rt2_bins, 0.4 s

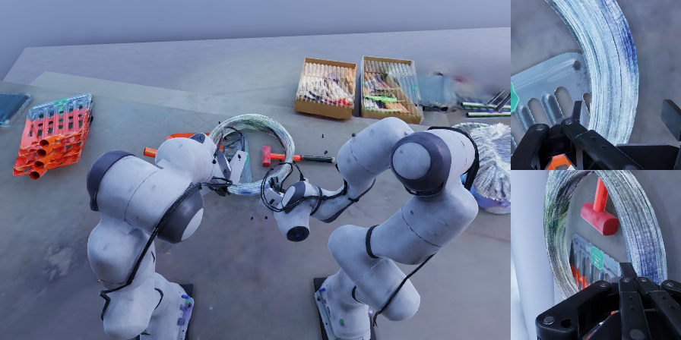R 417 -88 106, 85 15 -50, -49 -9 -87, 0. L 434 76 79, 11 -25 -96, -93 30 -19, 79. Camera -188 -17 1093, 56 -1 -83, -4 -100 -2

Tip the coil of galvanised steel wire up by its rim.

0 128 128 128 128 128 128 254 131 121 105 128 128 128 40
